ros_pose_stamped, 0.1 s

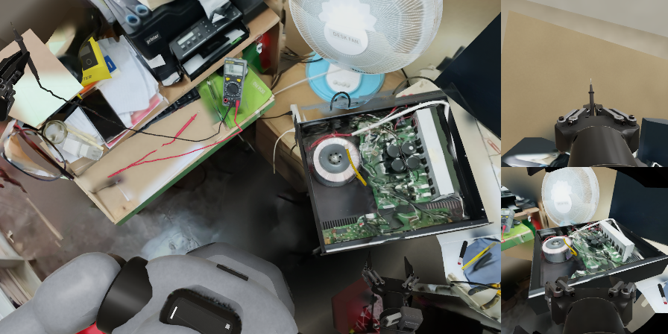R 304 -339 150, 79 18 -58, 25 -97 4, 90. L 296 468 616, 96 -24 12, -26 -95 18, 11. Camera 128 -28 1255, 22 10 -97, 40 -92 0
right_pose: {position: {x: 0.3042, y: -0.3392, z: 0.1501}, orientation: {x: -0.881, y: -0.120, z: -0.456, w: 0.042}}
right_gripper: {position: 0.0898}
left_pose: {position: {x: 0.2965, y: 0.4678, z: 0.6160}, orientation: {x: 0.662, y: -0.022, z: 0.732, w: 0.159}}
left_gripper: {position: 0.0105}

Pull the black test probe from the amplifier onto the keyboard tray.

left_pose: {position: {x: 0.2944, y: 0.4685, z: 0.6059}, orientation: {x: 0.673, y: -0.024, z: 0.724, w: 0.150}}
left_gripper: {position: 0.0000}
